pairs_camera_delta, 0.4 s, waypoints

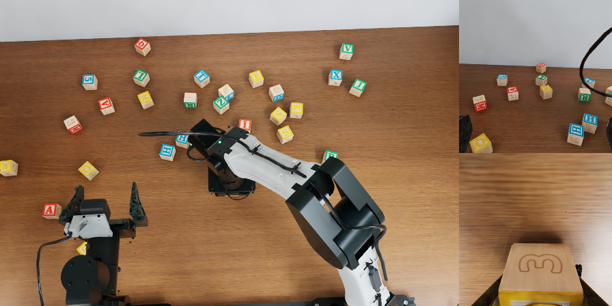R 6 86 921, 1 38 92, 100 -4 0, 29. L -235 71 743, -5 -91 42, 100 -6 -1, 101. Camera 910, -1 -37 -93

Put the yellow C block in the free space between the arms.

R: position x=-4 y=+7 z=+3 rotation rx=-0.4 ry=+0.0 rz=-0.8 grip=-15 | L: position x=+0 y=+0 z=+0
